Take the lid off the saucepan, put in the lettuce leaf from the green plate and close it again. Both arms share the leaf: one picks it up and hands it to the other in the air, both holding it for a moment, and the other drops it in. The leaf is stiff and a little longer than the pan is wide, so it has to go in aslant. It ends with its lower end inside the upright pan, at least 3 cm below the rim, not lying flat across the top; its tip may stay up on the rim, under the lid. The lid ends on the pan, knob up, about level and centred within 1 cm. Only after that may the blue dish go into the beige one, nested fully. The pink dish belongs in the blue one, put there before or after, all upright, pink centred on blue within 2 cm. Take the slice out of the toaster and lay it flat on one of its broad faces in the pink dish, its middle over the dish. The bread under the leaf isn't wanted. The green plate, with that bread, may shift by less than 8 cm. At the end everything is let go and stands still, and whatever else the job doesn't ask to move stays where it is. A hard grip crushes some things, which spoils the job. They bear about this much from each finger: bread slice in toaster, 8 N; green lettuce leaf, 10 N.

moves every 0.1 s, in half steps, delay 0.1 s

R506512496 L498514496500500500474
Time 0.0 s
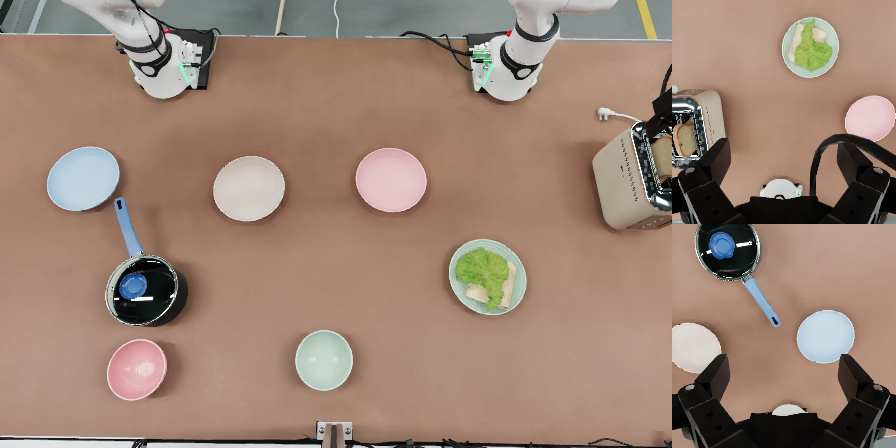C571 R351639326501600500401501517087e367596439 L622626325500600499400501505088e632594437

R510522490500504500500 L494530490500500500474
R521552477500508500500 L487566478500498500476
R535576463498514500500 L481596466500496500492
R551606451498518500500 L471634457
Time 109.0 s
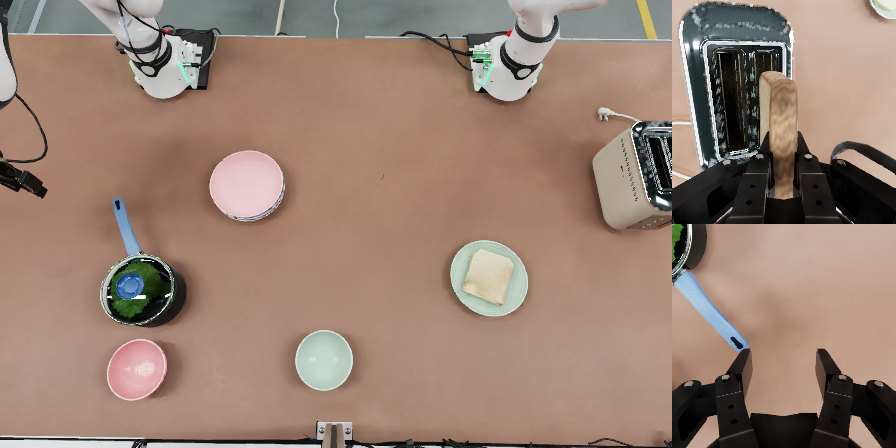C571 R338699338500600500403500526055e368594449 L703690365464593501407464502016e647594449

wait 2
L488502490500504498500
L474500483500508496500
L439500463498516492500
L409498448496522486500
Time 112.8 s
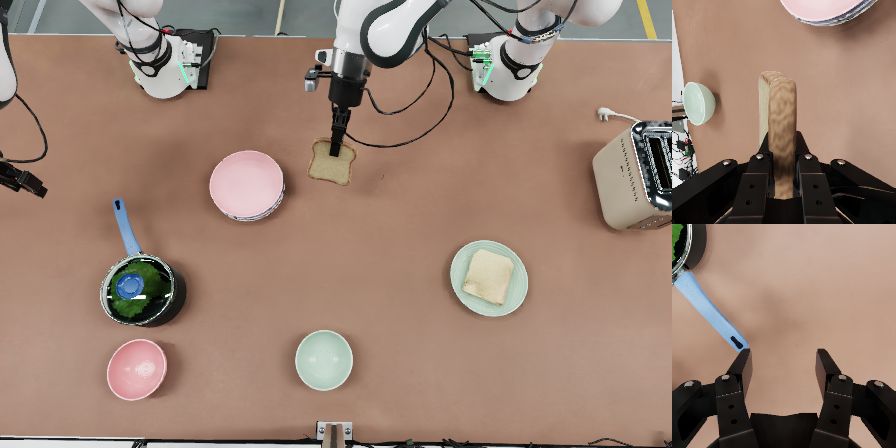C571 R338699338500600500403500526055e368594449 L496713368480578441512562578016e606601433

L298566509472540501500
L298566505470538501500
L314570501472534501500
L330574498474530503500
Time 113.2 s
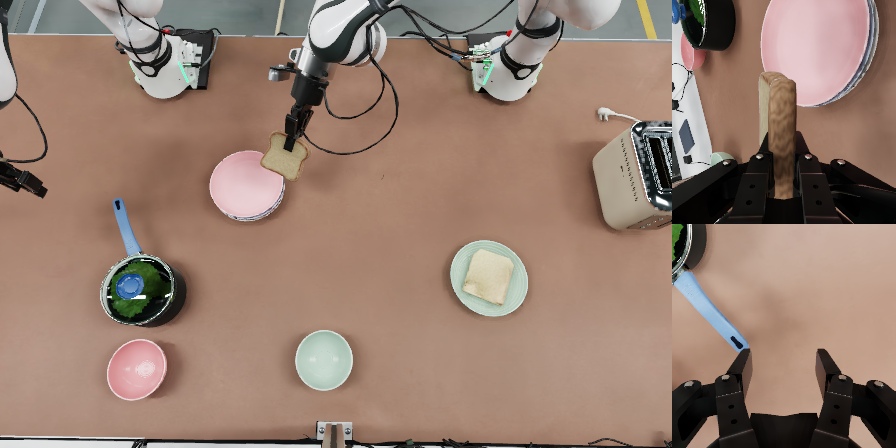C571 R338699338500600500403500526055e368594449 L469720375463569438529572563016e591611424

L370572489480520502500
L402568482484512500500
L437554476488504500500
L461540473492500500500
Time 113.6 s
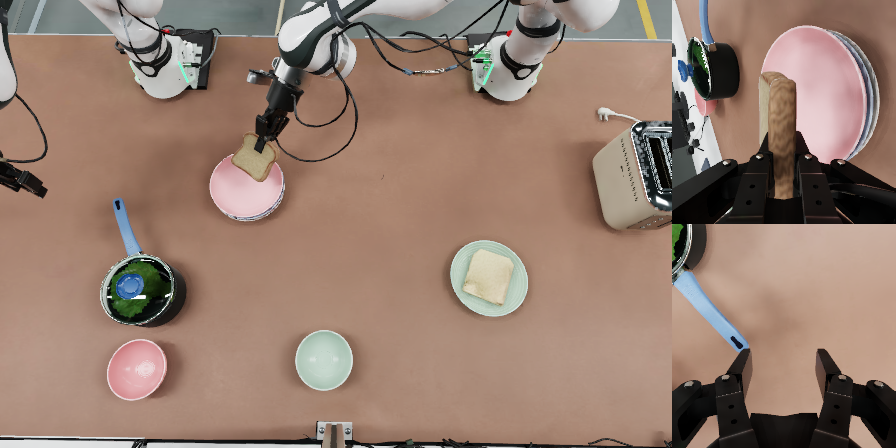C571 R338699338500600500403500526055e368594449 L451729378454564438536577553016e579623421

L477524473492498500500
L485516474494496500500
L487512476494496500500
L487512478494496500500
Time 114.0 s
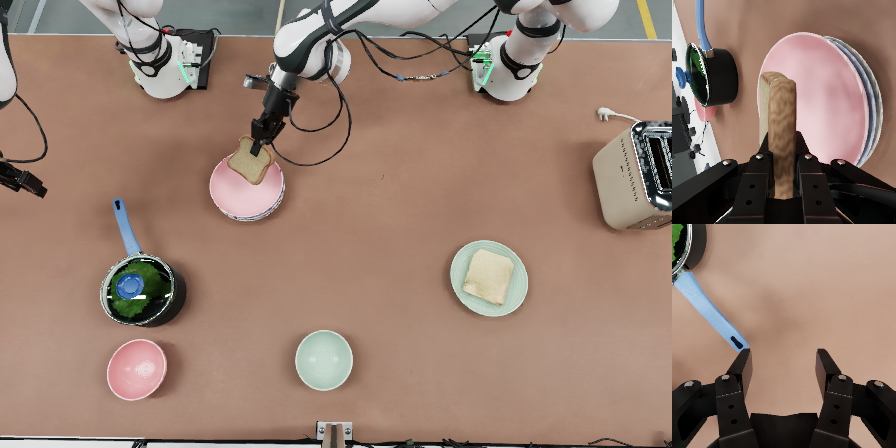C571 R338699338500600500403500526055e368594449 L449731377453564438537577552016e577626420

L489514478494496500500
L489514478494496500500
L490514482494496500500
L490514488
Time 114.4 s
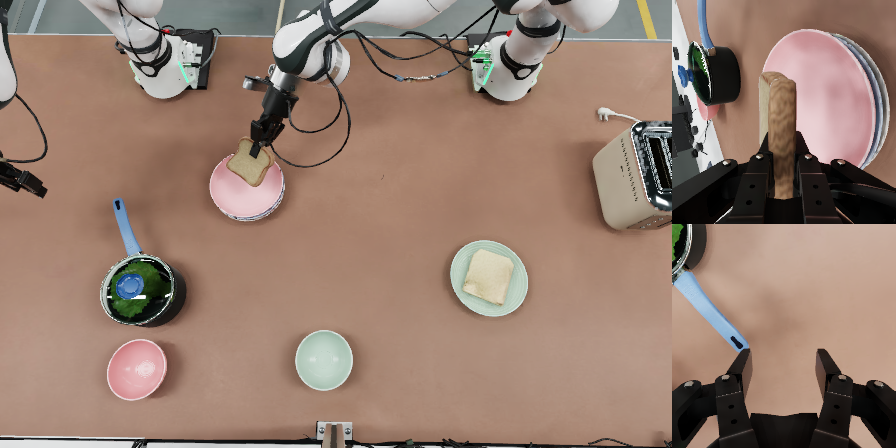C571 R338699338500600500403500526055e368594449 L449731376454563437536578551016e576627420

L494510494
L496504498
hold
L502494498
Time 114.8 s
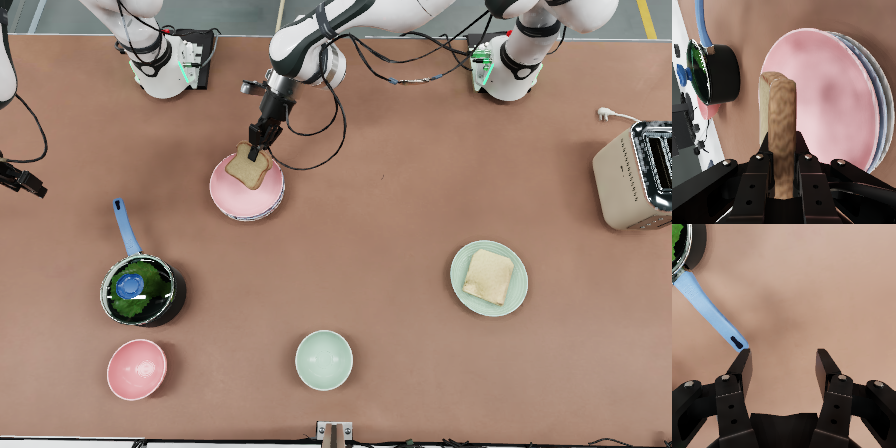C571 R338699338500600500403500526055e368594449 L447733375455562436536579550016e574629420

L504494500
L506496500
L506496500
L506496500
L506496502
L506496502
L506496502
L506502502
L506508502
L506522502
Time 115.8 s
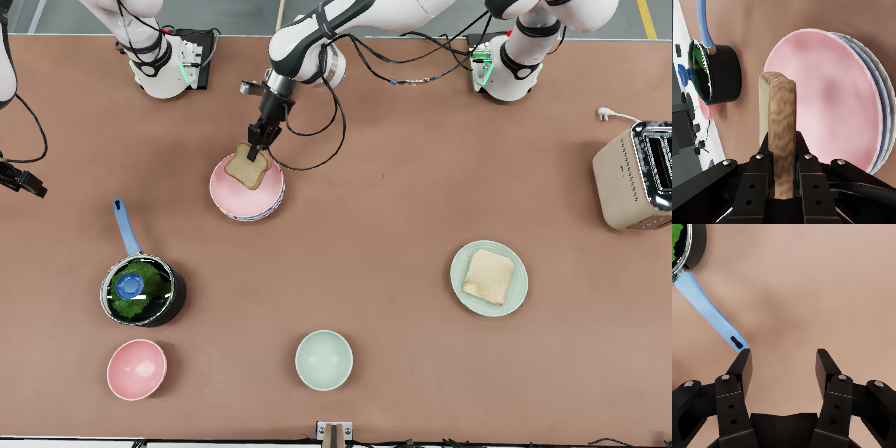C571 R338699338500600500403500526055e368594449 L447733374454561435535579550016e574629420

L506536502
L506552502
L504562504
L500564504
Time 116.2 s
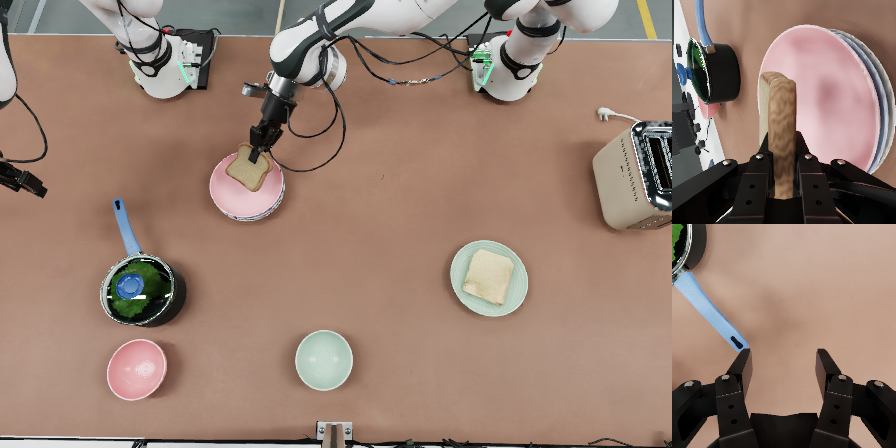C571 R338699338500600500403500526055e368594449 L448736374454561435535579550016e574630420

L496558504
L492546504
L488534502
L486522502
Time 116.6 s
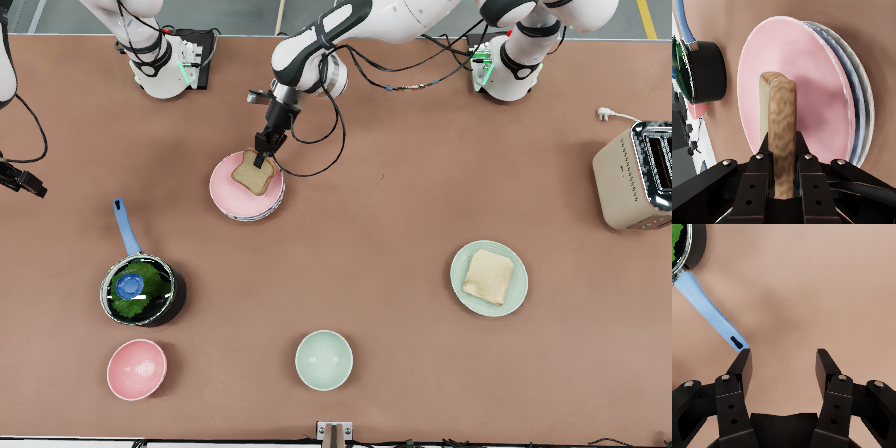C571 R338699338500600500403500526055e368594449 L450743374455562436536579550016e573633419

L484516500
L484514500
L484514500
L486514500
L486514500
L486514500500500500519
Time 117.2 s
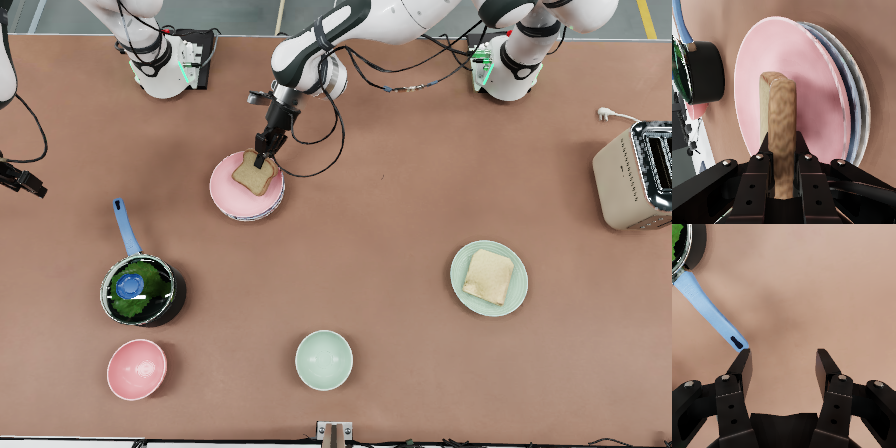C571 R338699338500600500403500526055e368594449 L449744375455562436536579550016e572634419

L490510500500500500519
L494506498500500500518
L498500498500500500505
hold
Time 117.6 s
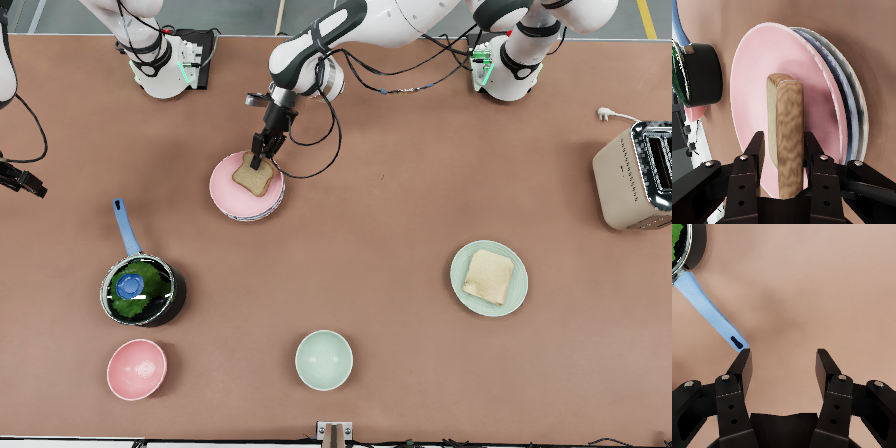C571 R338699338500600500403500526055e368594449 L448746375455562436535579550035e571636419

L502496500
L504496500
L504498500
L504498500
L504498500
L504498502
L504498502
L504498502
L504498502
L504498502
L504498502502502498500
L504498502506502496500
L506498506512500492500
L508498508518500490500
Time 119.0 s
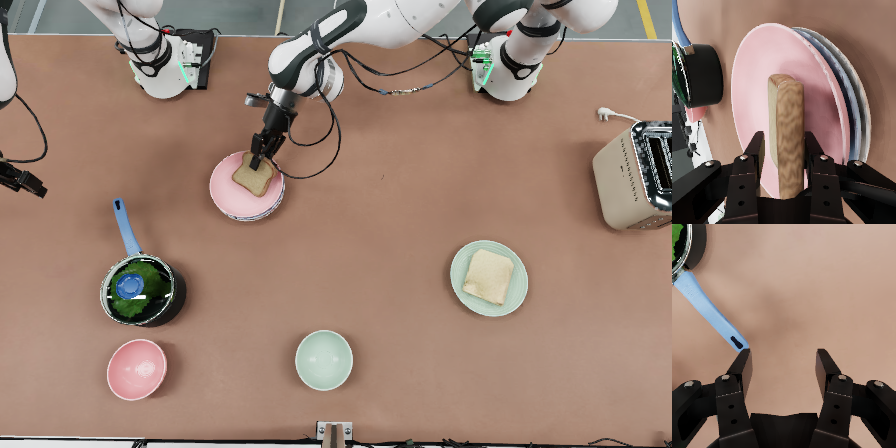C571 R338699338500600500403500526055e368594449 L447746374455562436536579550035e571636418

L510498510524500485500
L508498512530500483500
L508496514530498483500
L506494516528498485500
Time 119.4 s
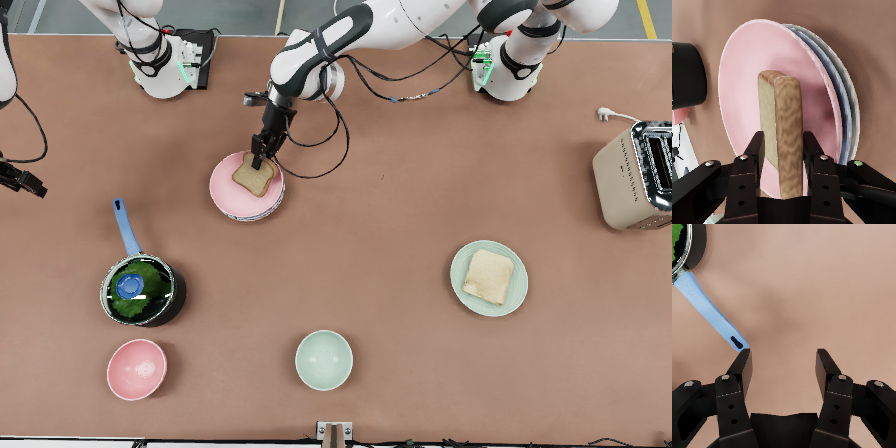C571 R338699338500600500403500526055e368594449 L449746375460571442542571557035e572635417

L504484520524500489500
L505478524520500492500
L511460528514500496500
L517444534510498498500
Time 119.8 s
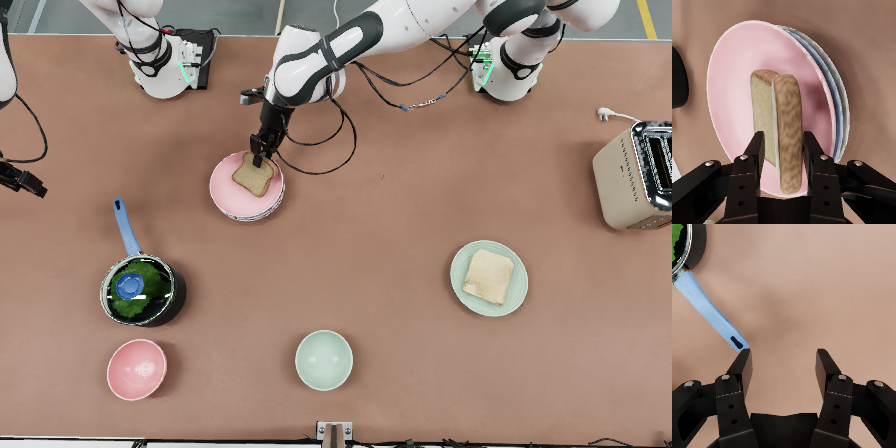C571 R338699338500600500403500526055e368594449 L450743377464578449546563563035e575633415

L533428545506498498500
L547418559506498496500
L568416574504498496500
L582418586504496494500
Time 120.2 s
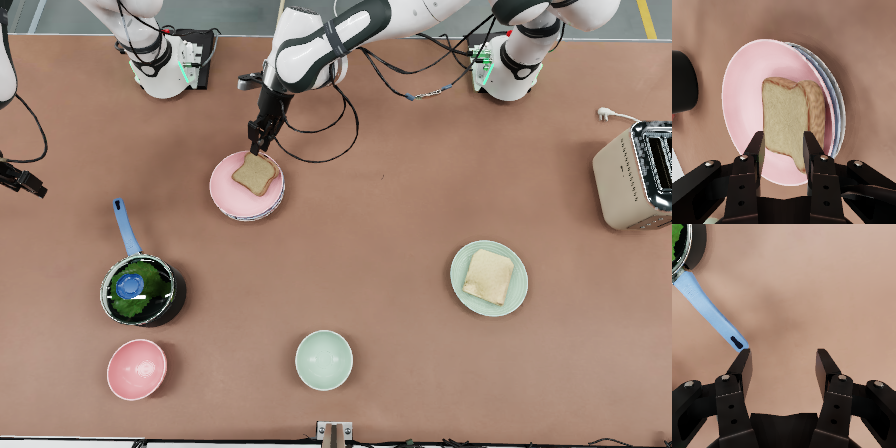C571 R338699338500600500403500526055e368594449 L450734383462579451546562564035e578627417

L596426600502496494500
L605432607502494496500
L609434611502492496500
L611434609502492496500
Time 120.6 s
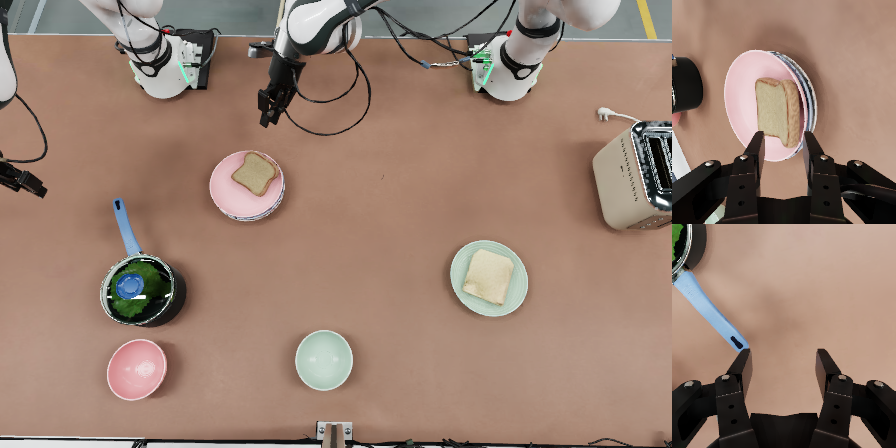C571 R338699338500600500403500526055e368594449 L459723397462579452547561563035e586615424

L602438597502492496500
L596440588502492498500
L580454564502492498500
L565466546502492500500
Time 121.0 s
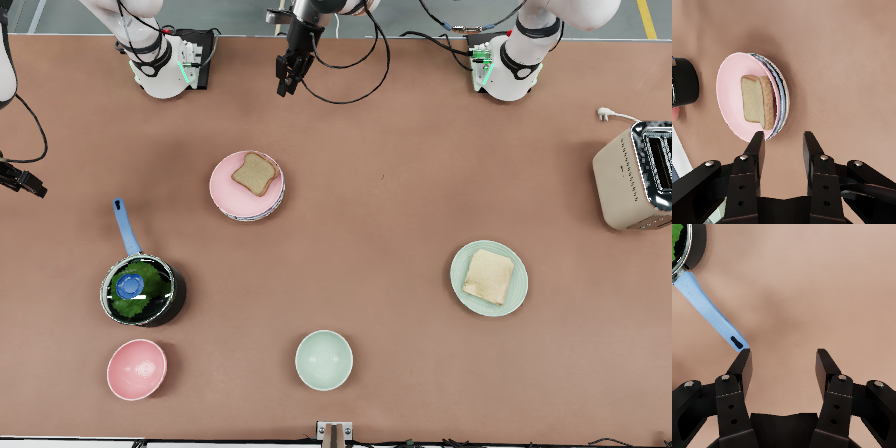C571 R338699338500600500403500526055e368594449 L470714413463579452548561563035e596604435

L545480525502492500500
L530490513504492500500
L518498506504494500500
L512500504506494500500
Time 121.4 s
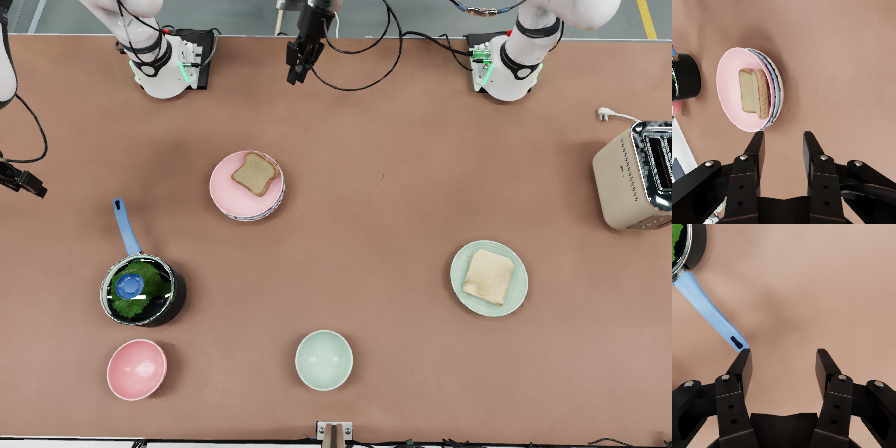C571 R338699338500600500403500526055e368594449 L475710417464579450548562563035e601600440

L510500504506494500500
L508498506506494500500
L506496506
L504496504
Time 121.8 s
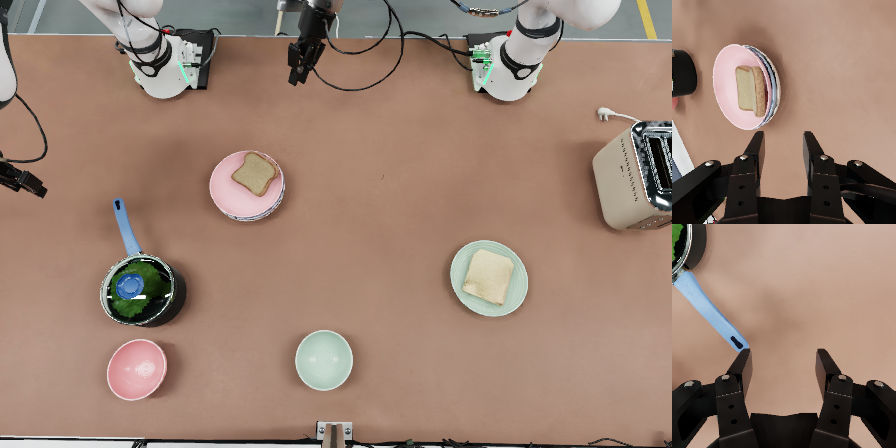C571 R338699338500600500403500526055e368594449 L476711417465580451547560565035e601600440

L504496502
L504496500
L504496500
hold
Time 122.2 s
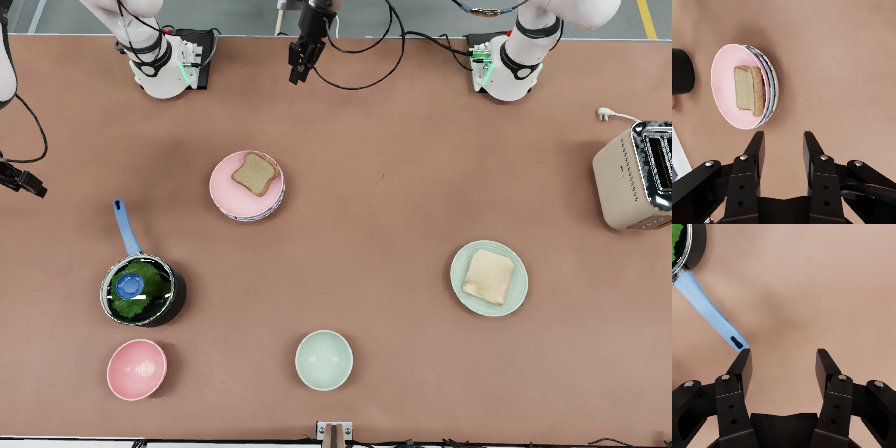C571 R338699338500600500403500526055e368594449 L477711418465580452546560566035e602600440

hold
hold
hold
hold
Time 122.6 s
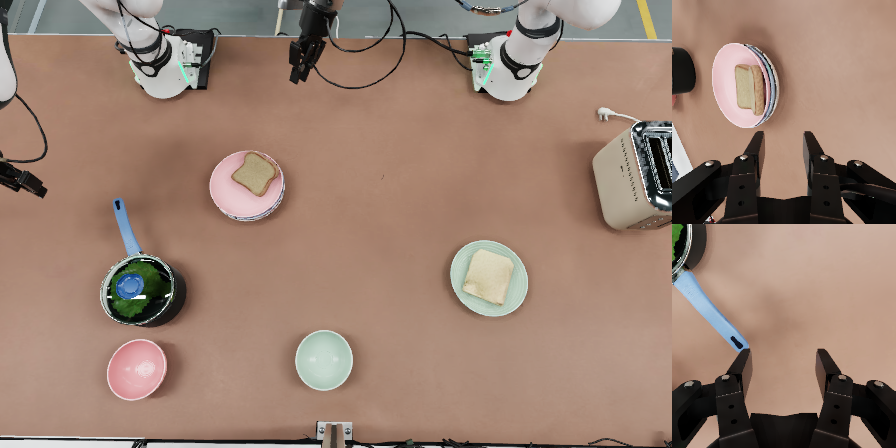C571 R338699338500600500403500526055e368594449 L477710417465580451546560566035e602600441

hold
hold
hold
hold
hold
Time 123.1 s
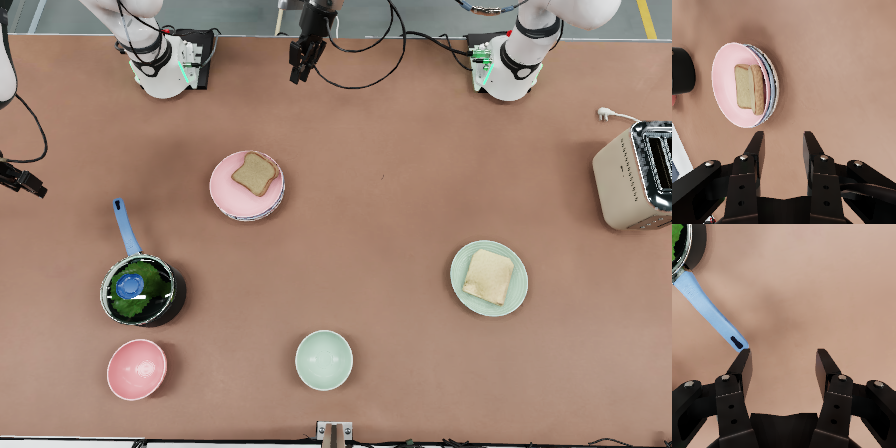C571 R338699338500600500403500526055e368594449 L477710417465580451546560565035e602600441

hold
hold
hold
hold
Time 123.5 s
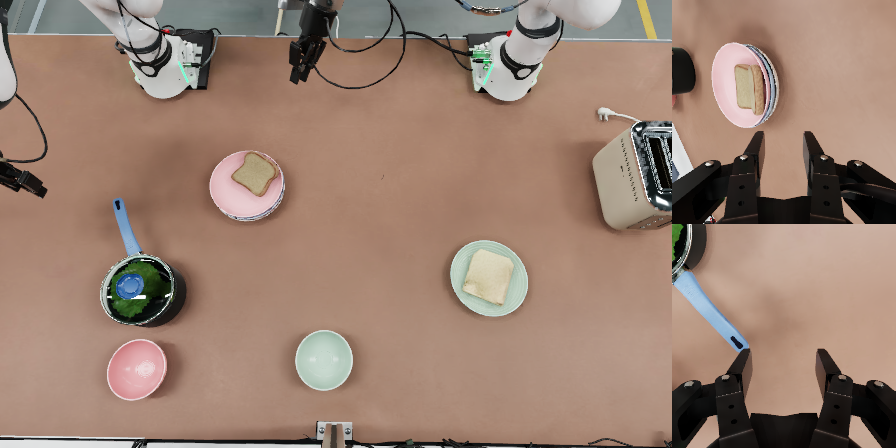C571 R338699338500600500403500526055e368594449 L477710417465580451546560565035e602600441

hold
hold
hold
hold
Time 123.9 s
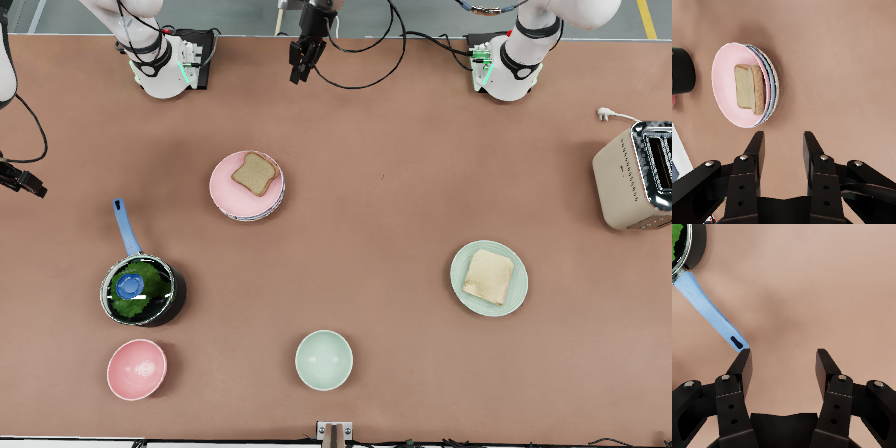C571 R338699338500600500403500526055e368594449 L477710417465580451546560565035e602600441

done
